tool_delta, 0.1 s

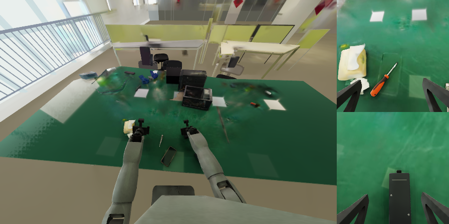R 172 871 469, -14 82 56, 97 1 23, 76. L -235 747 427, -9 64 76, 99 15 0, 89. Base. Camera 959, 0 78 63, 100 0 0

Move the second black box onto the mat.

R495504505500500500501 L500500500500500500499 B500500500
